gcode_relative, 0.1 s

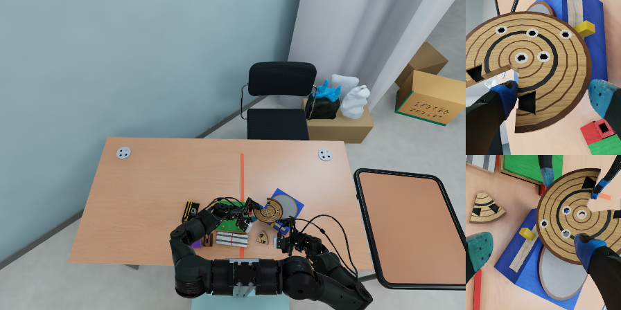R 215 -157 171, 50 56 -66, 80 0 60, 73. L 300 -78 136, 12 -89 -44, -47 34 -82, 63. Camera -84 30 1320, 51 1 -86, 1 -100 0

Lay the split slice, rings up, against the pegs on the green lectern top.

T1 G91 G1 X3.9 Y9.7 Z-2.8 A-4.5 B-1.5 C5.1 S72.7
T2 G91 G1 X2.0 Y10.7 Z-0.6 A4.3 B-3.3 C-3.7 S22.3
